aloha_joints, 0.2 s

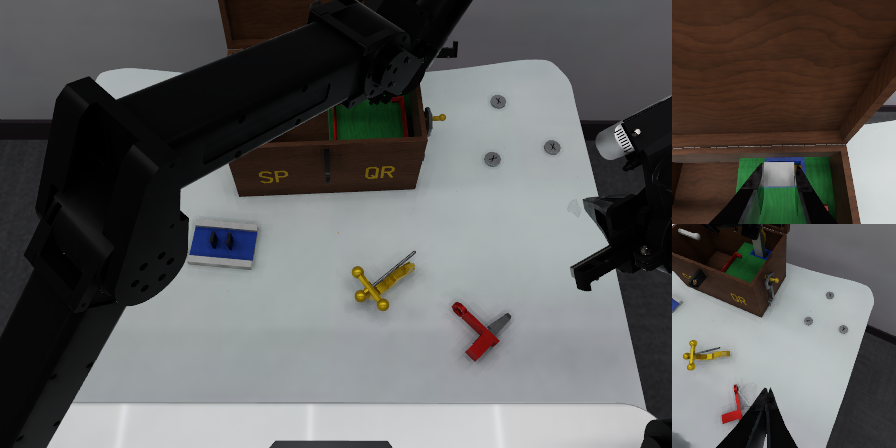R joints 4 40 36 -41 -15 -16, 232 -245 222, 64 30 -70, 43 -90 1, 0. L joints -44 141 123 -32 -34 -32, 496 -66 146, 74 2 -67, -1 -100 -3, 22. Camera 5 2 691, 43 -2 -90, -5 -100 0
[-0.761, 2.461, 2.150, -0.565, -0.594, -0.558, 0.25, 0.076, 0.704, 0.631, -0.712, -0.264, -0.283, 0.00]

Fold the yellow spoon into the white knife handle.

[-0.760, 2.473, 2.113, -0.518, -0.593, -0.560, 0.12, 0.076, 0.704, 0.631, -0.712, -0.264, -0.283, 0.00]
